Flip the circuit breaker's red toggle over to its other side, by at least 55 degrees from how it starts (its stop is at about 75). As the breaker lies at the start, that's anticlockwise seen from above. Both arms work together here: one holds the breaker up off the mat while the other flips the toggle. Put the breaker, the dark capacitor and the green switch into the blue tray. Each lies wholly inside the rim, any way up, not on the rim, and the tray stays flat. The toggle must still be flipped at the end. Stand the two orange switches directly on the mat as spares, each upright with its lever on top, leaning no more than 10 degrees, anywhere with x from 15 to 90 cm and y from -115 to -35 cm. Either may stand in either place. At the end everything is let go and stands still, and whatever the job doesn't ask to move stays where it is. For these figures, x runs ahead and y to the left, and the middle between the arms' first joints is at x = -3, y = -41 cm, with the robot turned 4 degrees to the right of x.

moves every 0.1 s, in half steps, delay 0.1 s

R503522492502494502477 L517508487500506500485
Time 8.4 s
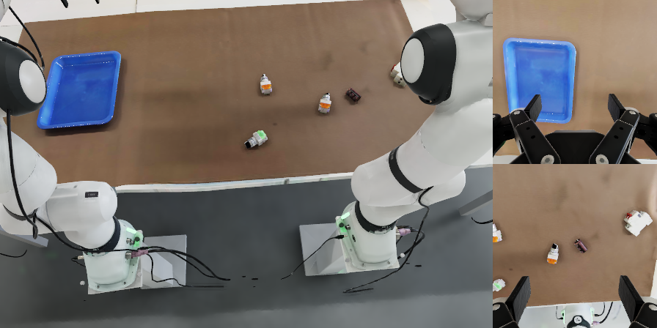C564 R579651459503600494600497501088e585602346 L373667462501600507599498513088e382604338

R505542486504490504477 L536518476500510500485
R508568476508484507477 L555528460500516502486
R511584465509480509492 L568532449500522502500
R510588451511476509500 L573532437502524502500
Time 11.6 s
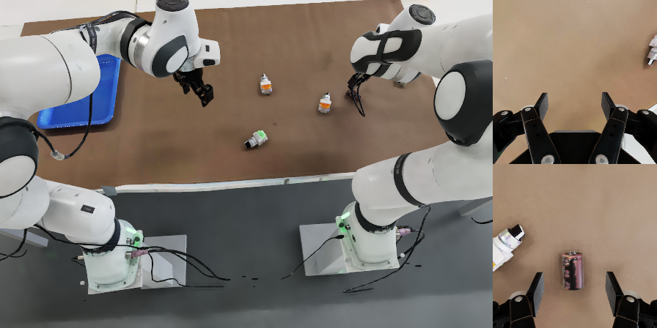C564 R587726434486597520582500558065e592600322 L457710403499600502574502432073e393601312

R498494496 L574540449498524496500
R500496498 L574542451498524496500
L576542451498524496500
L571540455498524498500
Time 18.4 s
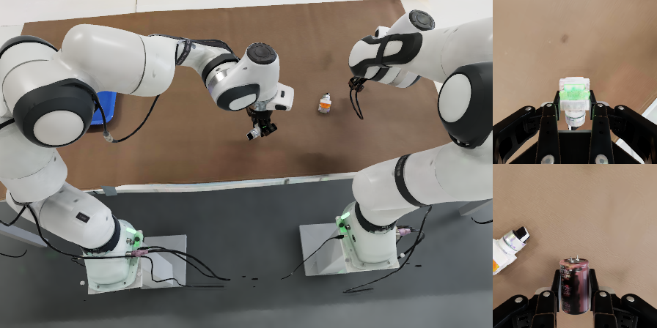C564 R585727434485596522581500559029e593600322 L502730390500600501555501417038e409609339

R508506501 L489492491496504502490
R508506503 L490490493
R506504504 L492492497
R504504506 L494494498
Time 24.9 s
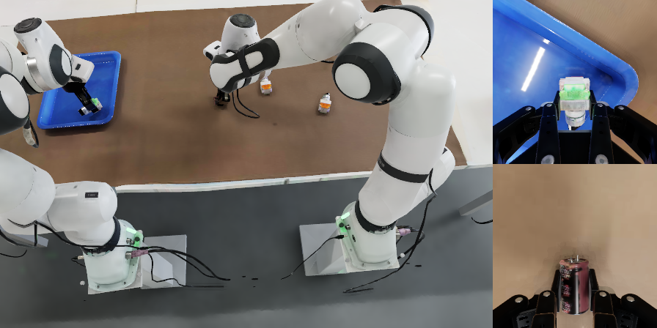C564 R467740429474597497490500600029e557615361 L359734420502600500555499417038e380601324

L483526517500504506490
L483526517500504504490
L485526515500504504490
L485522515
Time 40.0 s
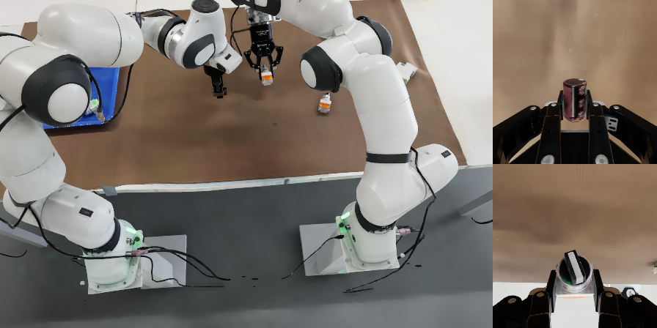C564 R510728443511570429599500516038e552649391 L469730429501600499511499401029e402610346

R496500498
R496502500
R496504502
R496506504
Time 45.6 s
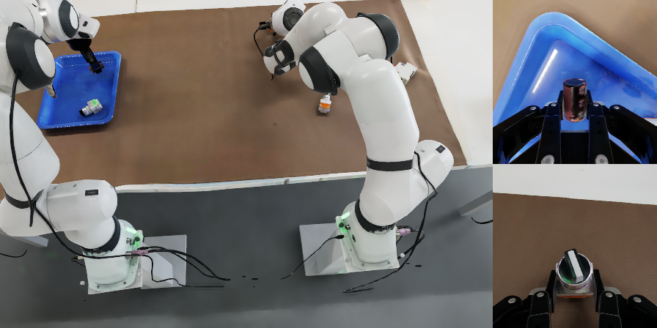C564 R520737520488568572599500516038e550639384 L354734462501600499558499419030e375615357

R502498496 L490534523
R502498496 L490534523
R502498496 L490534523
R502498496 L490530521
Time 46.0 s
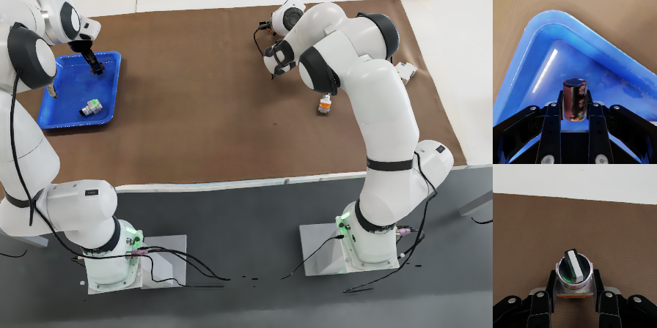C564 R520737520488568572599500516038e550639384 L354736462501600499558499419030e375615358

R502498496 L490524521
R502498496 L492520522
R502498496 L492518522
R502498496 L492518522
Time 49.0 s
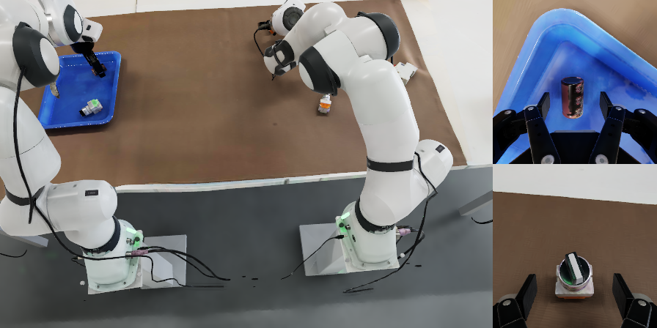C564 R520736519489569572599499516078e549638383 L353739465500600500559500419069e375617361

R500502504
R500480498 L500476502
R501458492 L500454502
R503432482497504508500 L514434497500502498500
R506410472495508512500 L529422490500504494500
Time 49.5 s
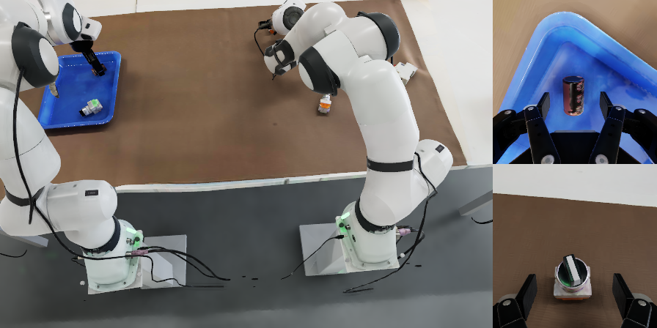C564 R520733520489568573599499516078e550636382 L353735465500600501559500419069e375616359

R517404459488518521500 L553428484501508488460
R526406448482526529500 L574442477501512484460
R545428437478530535510 L590462472501514480460
R557450432477530536510 L594478469501516480460
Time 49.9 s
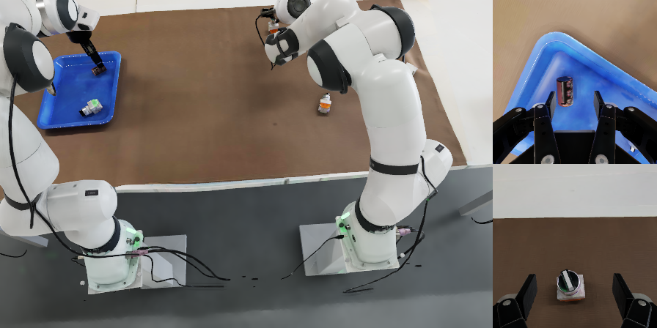C564 R524720517489569571599511505078e555627377 L361725463505600501557498418038e377612353

R569476429477532538510 L597486467504516478461
R579490431477532538500 L597490467504516478471
R581496436477532538500 L596490469506516478480
R579496437477532536500 L594488471505518480495
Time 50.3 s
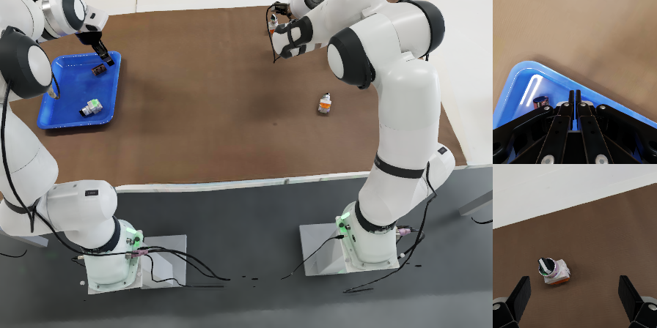C564 R536719509488574566595528486088e564619372 L375723458514599501552494415000e379609348

R576492439477532536500 L594488473507518480500
R574490439479532537500 L594488475509516481500
R572488439480534535500 L594488477510516479500
R574486439480532535500 L594488477511516481500
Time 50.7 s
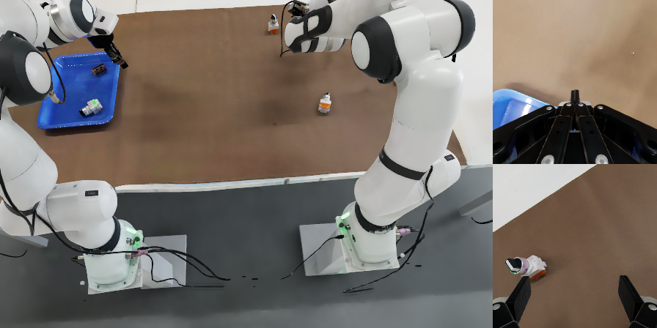C564 R549720502487578561585541466088e573614370 L389722453523597501545490411000e381607344

R574486439480534533500 L594486477511516481500
R572486441482532533500 L594486477511514481500
R574486441482532531500 L594484477511514481500
R572486443482530529500 L592484476513514481500
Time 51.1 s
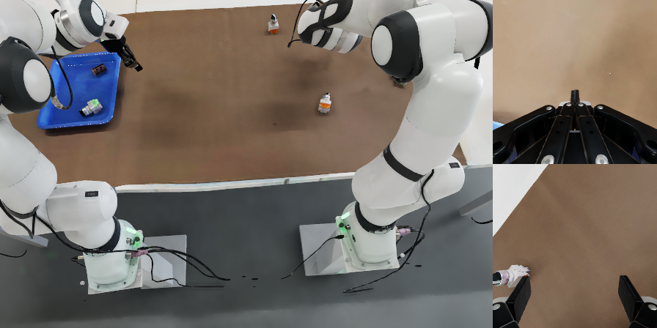C564 R562722495485582556567550445088e580611366 L403721449531595502539489409000e384605340

R572484443482530529500 L592484478513514481500
R572482445482530529500 L592486478513514481500
R570482445482532527500 L592486478513514481500
R570482447482532527500 L592484478513514481500
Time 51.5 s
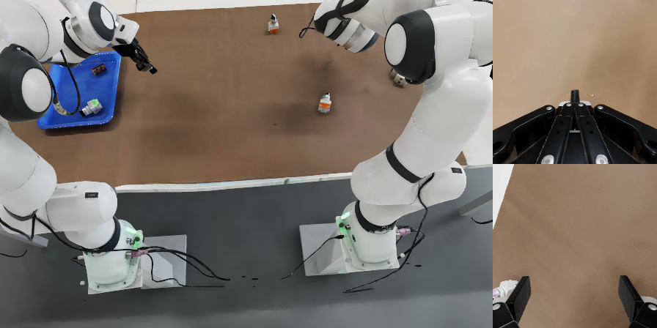C564 R575723488483585550549551430088e584608361 L417719444540592503533489406000e386604336

R570484447482536529500 L592484478513514481500
R572484447482538529500 L592484480515514481500
R574482447482538527500 L592484480515512481500
R574482449482538527500 L592484480515512483500
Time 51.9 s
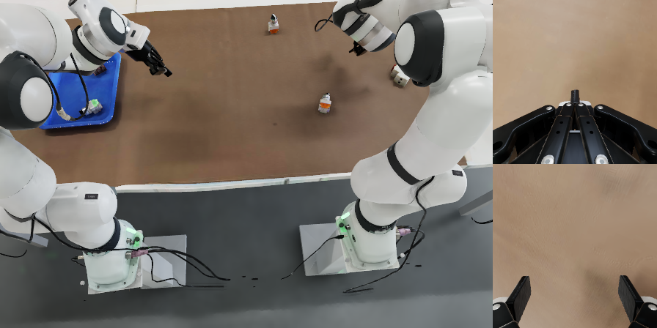C564 R587724481482587545528548417088e587606357 L431718440548588504526490404000e388603333

R574482449482538527500 L592482478515512483500
R572482451482540527500 L592482480515512481500
R572482451480540525500 L591482482515512481500
R572482451480540525500 L591484484517512481500
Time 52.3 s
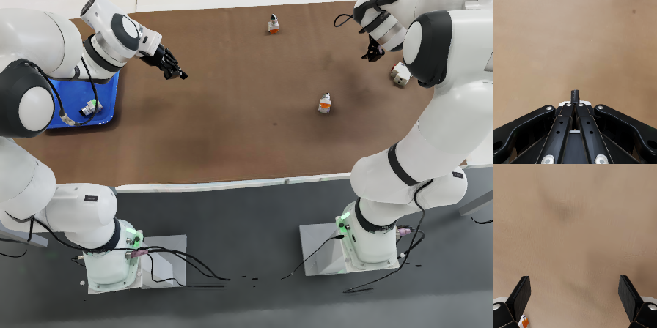C564 R599725474480590540504541409088e590605354 L445716436555583505521493402000e390603331

R574482451480538523500 L593486489517512483500
R578484451480538521500 L595488491517510483500
R580484451481538519500 L586492498513508487500
R580484451479538519500 L578496507511506491500
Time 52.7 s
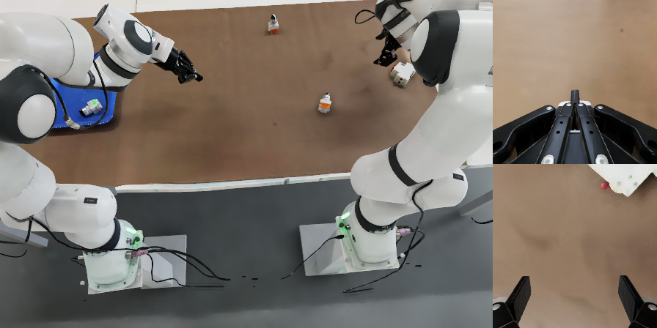C564 R612726467477591535479531407088e593604352 L458715432562579507516496401000e392603330

R578484451479538517500 L561500514509504493500
R579482453479538517500 L553502522507502492500
R581482458479538515500 L538504525504502494500
R581482462479538515500 L528504526504502494500
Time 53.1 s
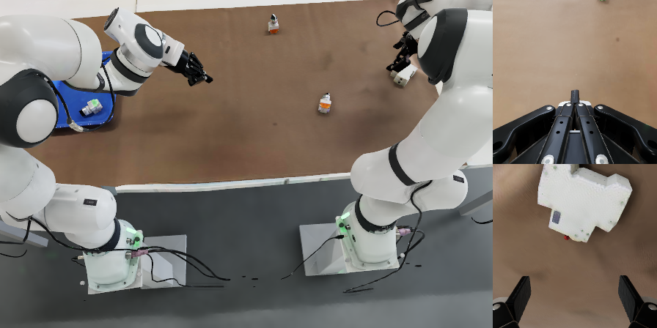C564 R624727459476592530457517411088e595604351 L464715431562578508515498401000e393603330

R558480476483526511500 L524502528504502494500
R551486482485522509500 L522500528504502494500
R547492485485520507500 L522498528504502494500
R549496485486520505500 L520498527504502494500
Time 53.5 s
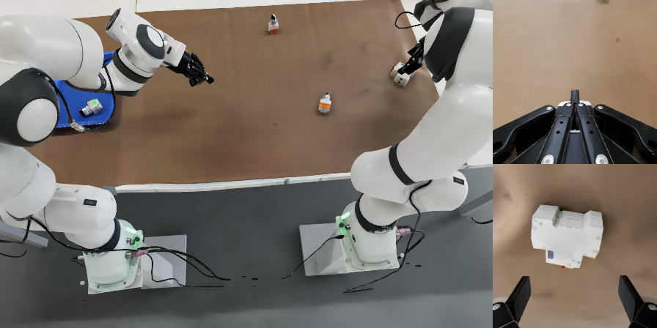C564 R631727454474593527443507418088e597604350 L464715431562578508514498401000e393603331

R545498491488516503500 L518500523504502494500
R536508499490510503500 L513504517
R526514506492506501500 L507504509
R521518510492504501500
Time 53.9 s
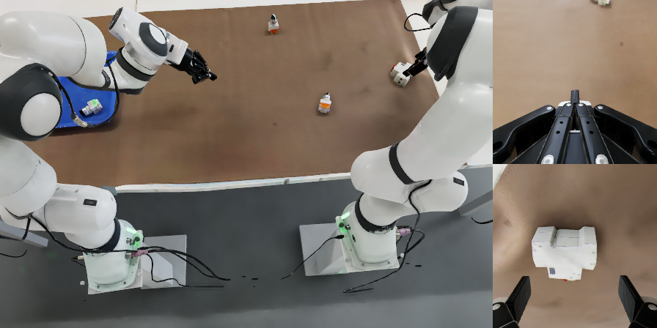C564 R635728451474593525436503423088e598604351 L467716434564576508513499401000e393604334

R517518511494504500500 L498496500
R519516513 L496494498
R519514513496502500500 L496494496
R521512516498504500500 L496496496
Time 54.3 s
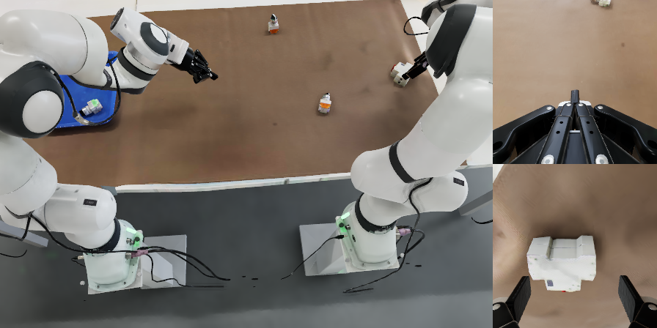C564 R636732451473594523435500424088e599605353 L467716435564576508513500401000e393604335

R521508518 L496496496
R519502517 L496496496
R517498519 L496496496
R515494519 L496496496
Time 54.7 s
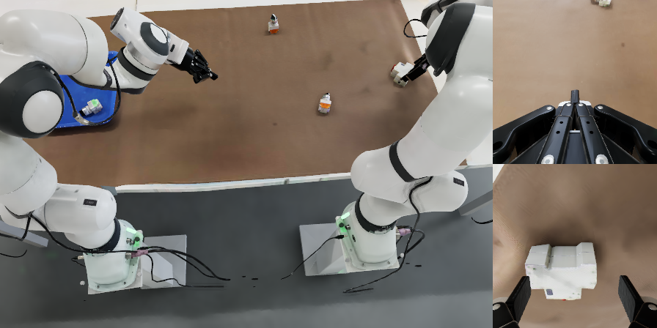C564 R636733450473594522435499424088e600606354 L467716435564576508513500401000e393604335

R515494521 L496496496
R515494519 L496496496
R513496517 L496498494
R507498513 L496500494
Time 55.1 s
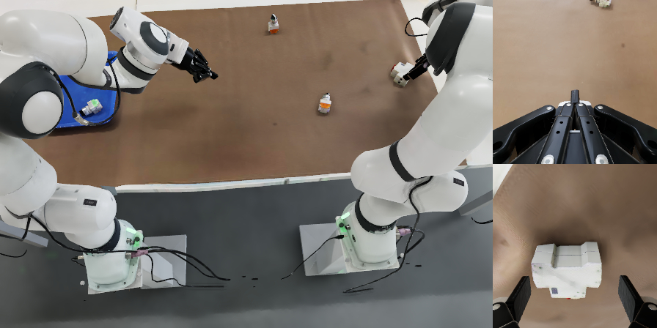C564 R638732452474594523434500425088e600606355 L467715435564576509513500401000e393604334

R499500508 L496502494
R496500504 L496502496
R494500500
R496498498
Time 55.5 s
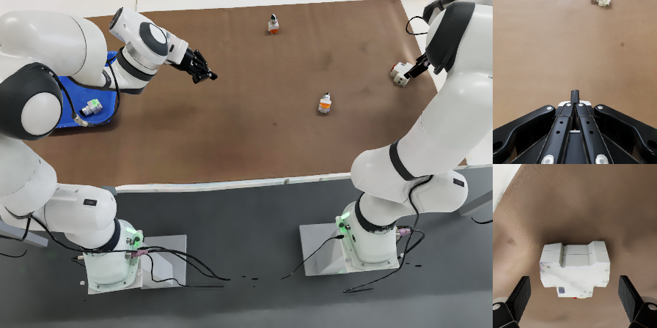C564 R638733453474594523434500425088e600607356 L467715434564576509514500401000e393604334

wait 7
R496506500
R494514504
R492522505
R492528505
R493532508
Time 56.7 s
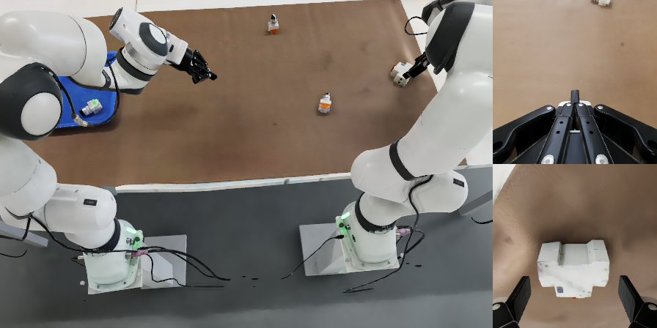C564 R637734453473594522434499425088e601607357 L467715434564576509513500401000e393604334

R495528508
R497528508
R497526510
R497526510
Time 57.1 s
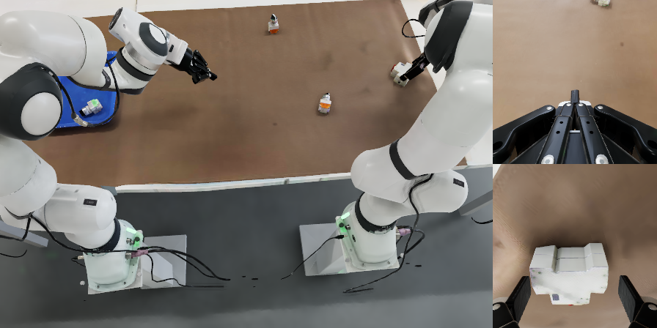C564 R636737453473594521434498425088e601608358 L467715434564576509513500401000e393604334

R497524508
R499520508
R500516506
R502512506
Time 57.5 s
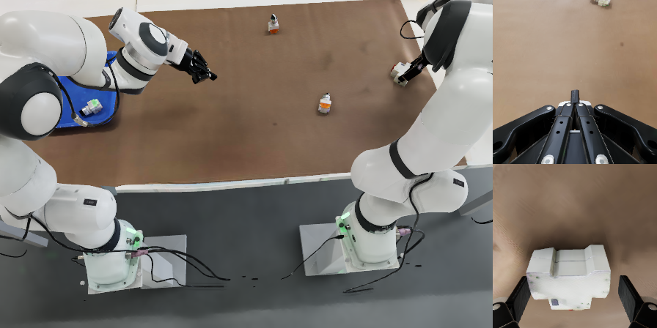C564 R636738454473594521433498425088e601608359 L467715434564576509513500401000e393604334

R502512506
R502512504
R500512504
R500508502
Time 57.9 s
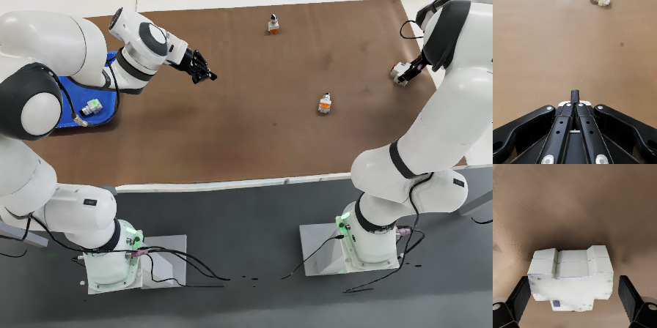C564 R636739454473594523433499425088e601609360 L467715434564576509513500401000e393604334

R498504500
hold
hold
hold
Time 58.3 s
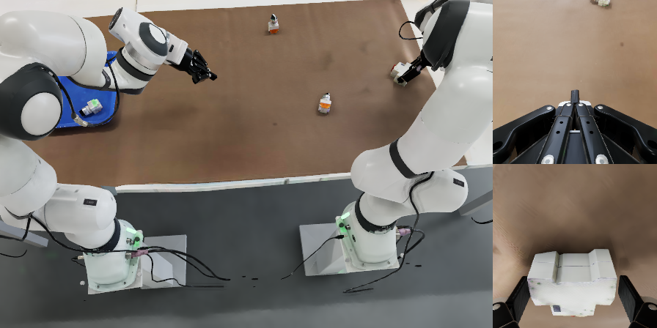C564 R636740455474594523434500425088e601609360 L467715434564576509513500401000e393604334

hold
R500498498
R500498496
R502498496
R502496498
R500496498
R500496498
R498496500
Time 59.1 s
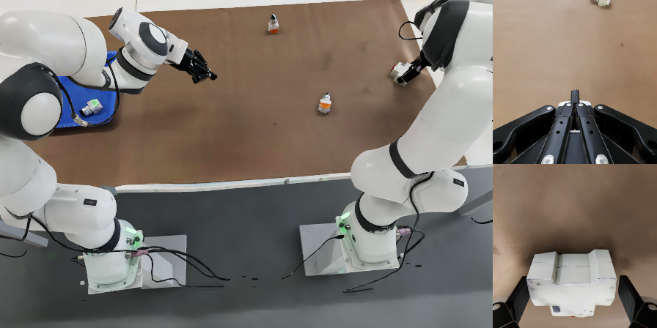C564 R636740454474594523434500425088e601609360 L467715434564576509514500401000e393604334

R498496500
R498496500500498500460
R500496498500498500460
R500496498500498500460
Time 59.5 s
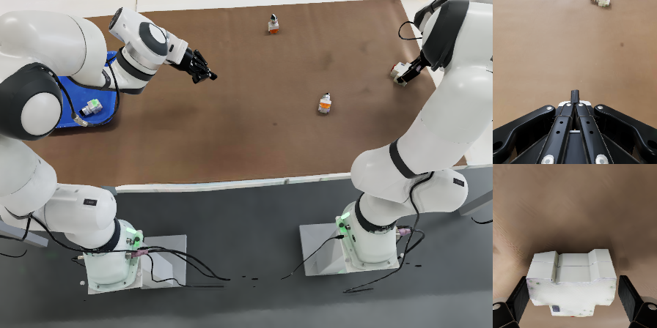C564 R636740455474594523434500425079e601609360 L467715434564576509514500401000e393604334

R498494496498500500460
R498494496498500500460
R498492498498500500460
R500492498
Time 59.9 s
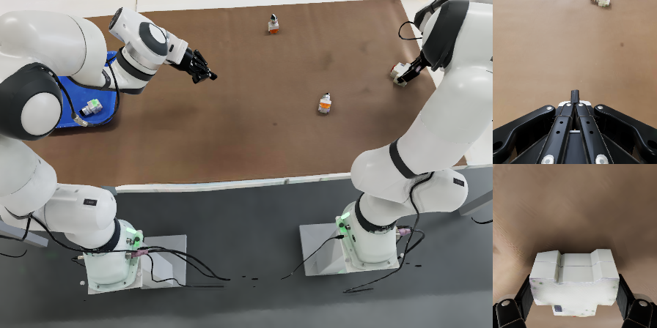C564 R636740454474594523434500425079e601609360 L467715434564576509514500401000e393604334

R500492498
R500492498
R500492498
R500472498
R500452498
R498426496
R498408496
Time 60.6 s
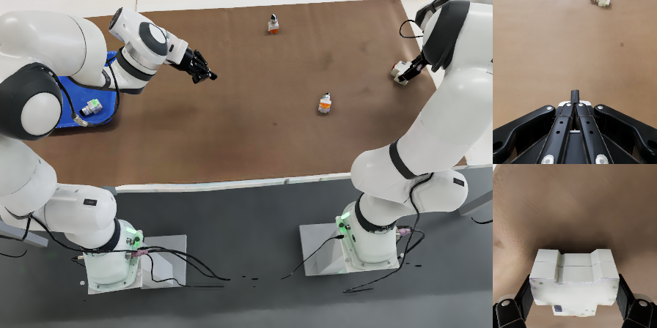C564 R636736455474594523435501424079e600607357 L467715434564576509514500401000e393604334

R498426496
R500452498
R502482496
R504500496
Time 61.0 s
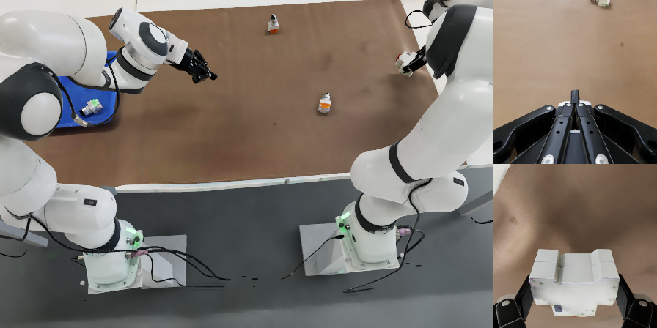C564 R635725455473593525435502424079e599605352 L467715434564576509514500401000e393604334

R504508496494500500490
R504508496494500500490
R504506498
R504506502
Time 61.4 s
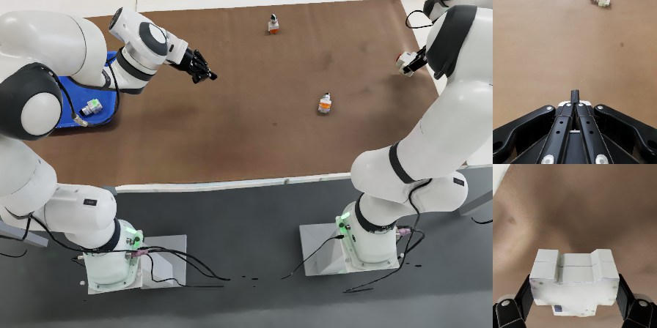C564 R635726453474594523435500424079e599605351 L467715434564576509514500401000e393604334

R504504504
R504504506
R504502506
R504502506
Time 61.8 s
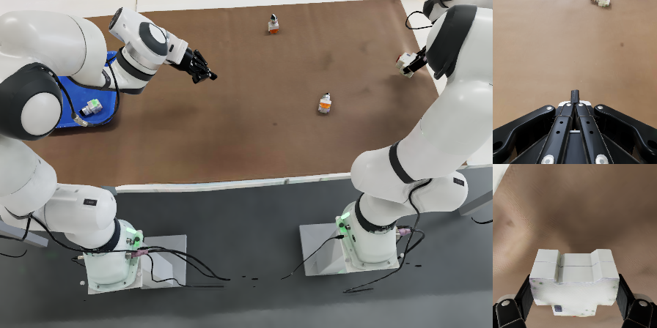C564 R635726453474594522435500424079e599605352 L467715434564576509514500401000e393604334

R504500506
R502500504
hold
hold
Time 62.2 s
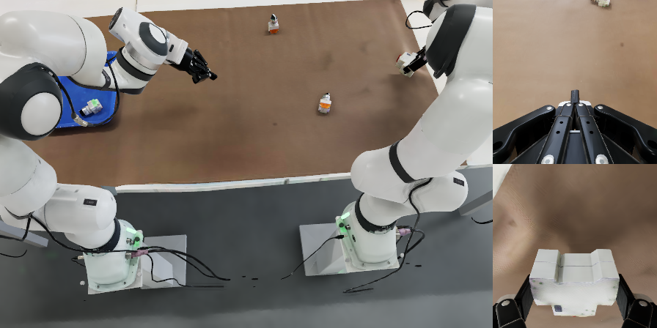C564 R636726454474594522435500424079e599605353 L467715434564576509514500401000e393604334

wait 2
R476498494500496500490
R455496491500492500490
R427494487500488500490
R405492483500484500490
R394488474500484500490
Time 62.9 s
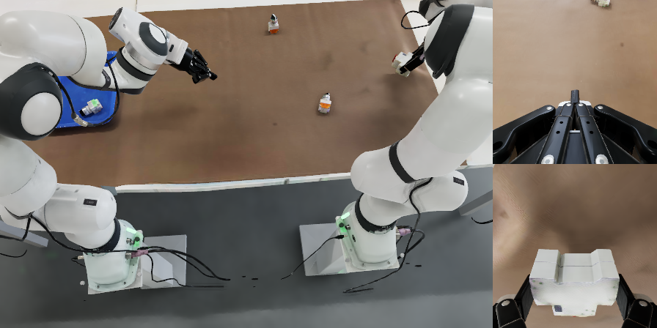C564 R629727455472594520439498421079e598605352 L467715434564576509514500401000e393604334

R390484468502484500490
R392480464502484500490
R395480460504484500490
R397480461504484500490
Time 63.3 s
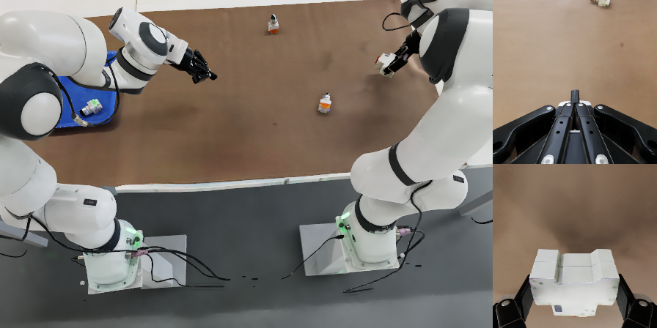C564 R614727454469594516446497416079e595604350 L467715434564576509514500401000e393604334

R396482463504484500490
R396482463504484500490
R398484465504484500490
R398484465504484500490
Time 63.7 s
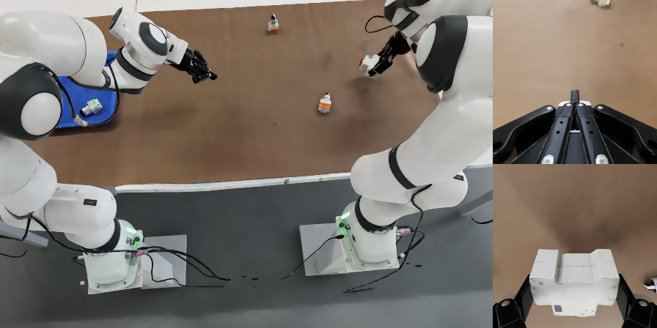C564 R599726451467594513454496411079e592602346 L467715434564576509514500401000e393604334

R398484465504484500490
R398484465504484500490
R398484467504484502490
R400484467506486502490
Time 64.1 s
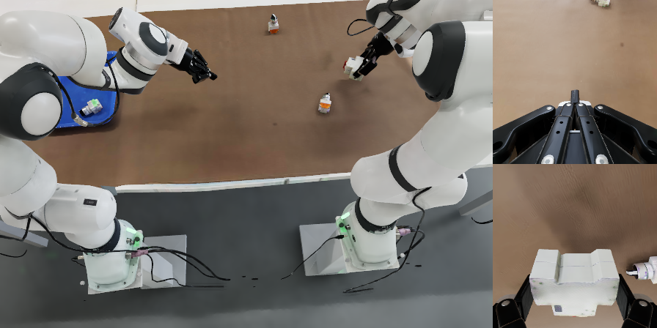C564 R585725449466593509463495407079e589602343 L467715434564576509514500401000e393604334

R400484467506486502490
R398482467506486504490
R398482467506486504490
R398482467506488506490
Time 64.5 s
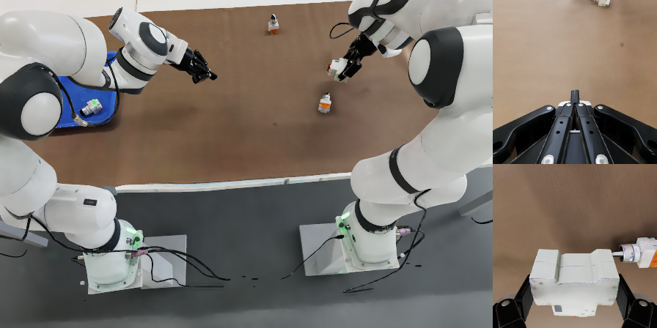C564 R571724446465594505473495404079e587601342 L467715434564576509514500401000e393604334

R396482469505488508490
R396482469505488508490
R396482469505488508490
R398482469507488509490
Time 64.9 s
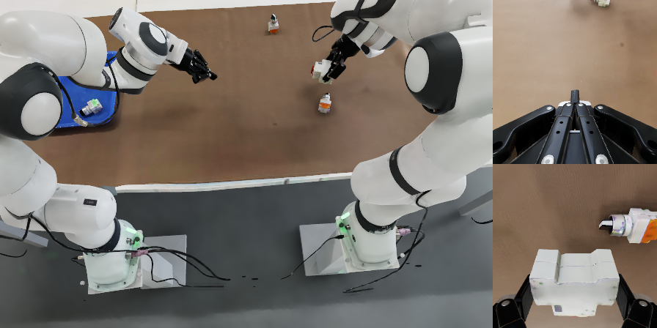C564 R556723444463593502481495402079e585601341 L467715434564576509514500401000e393604334

R398482471507488509490
R400482473507488509490
R399482477507488509490
R399480481507488509490
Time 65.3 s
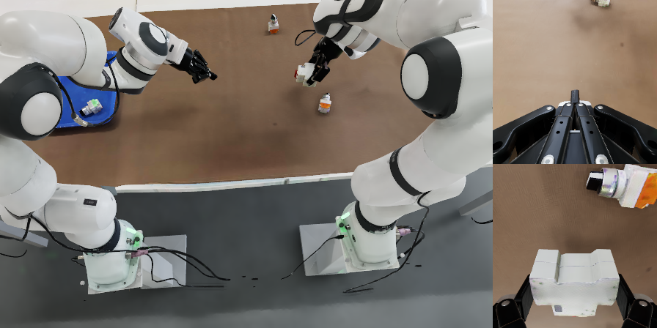C564 R542723440461592498490494401079e583601340 L467715434564576509514500401000e393604334

R397480485507488511490
R397482487507488511490
R397486489507488511490
R397490489507488511490 L516502501
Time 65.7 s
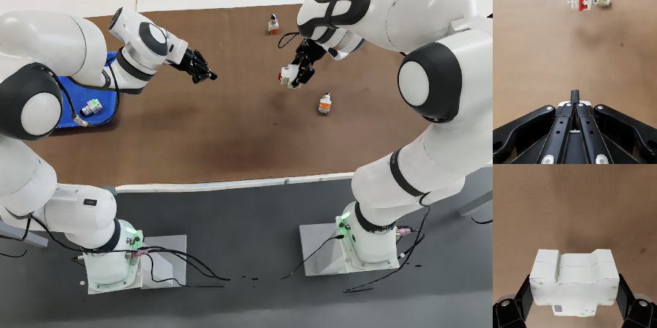C564 R528720436459591496499495400079e581601340 L467715434564576509514500401000e393604334

R394494493507488511490 L532504502
R394498495505488510490 L552506506
R396498497505488510490 L564510508
R420500502505492510490 L553510512
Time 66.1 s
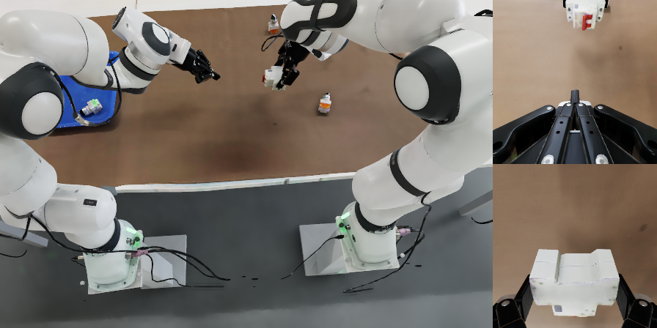C564 R514719434457590494508497400079e579602341 L472715434565576507513499401000e394604335

R430500503505494510490 L553514514
R438500504503496510490 L551514516
R446500504503498508490 L547512513
R452500505505498508490 L545512513
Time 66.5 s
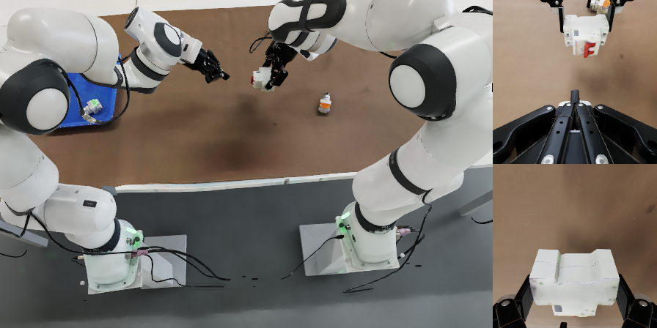C564 R505718433456590492513497401079e577602344 L480716435565576507512498401000e396606339

R460500505505500508490 L539510513
R466500504503500508490 L535510513
R470500504503502508490 L529508510
R474500504503502508490 L527508510
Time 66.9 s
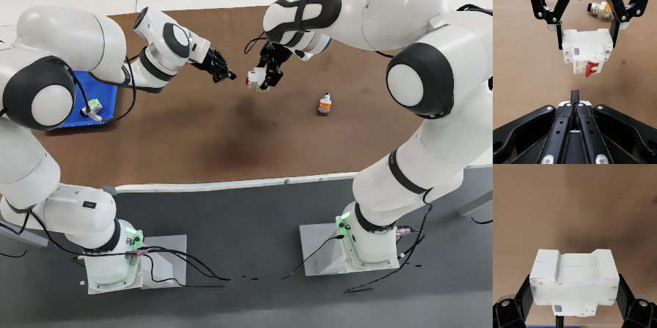C564 R503718433456589492514498401079e577603345 L484717436565576507512498401000e397607342

R478500504504502506490 L526508508
R480500505504502506490 L524506508
R482500505504502506490 L522506508
R484500505504502506490 L520506507
